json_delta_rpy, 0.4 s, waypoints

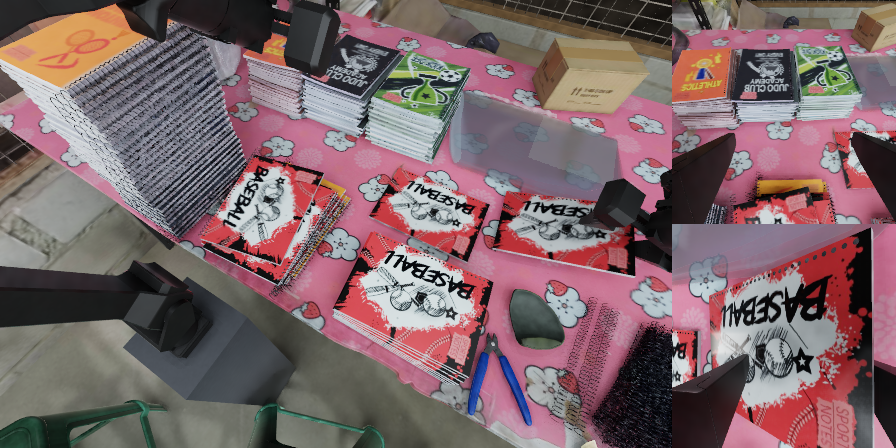R 485 -209 63, 28 37 -89, 7 -93 -37, 75. L 354 305 298, 78 -1 -62, 0 -100 1, 86. Camera 34 41 516, 44 28 -85, 52 -85 -1

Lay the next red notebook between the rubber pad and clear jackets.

{"right": {"position": {"x": 2.2, "y": -25.1, "z": -29.1}, "rotation": {"roll": -0.6, "pitch": 1.4, "yaw": 0.5}, "grip": 0.90}, "left": {"position": {"x": 0.0, "y": 0.1, "z": 0.0}, "rotation": {"roll": 0.1, "pitch": -0.1, "yaw": 0.0}}}
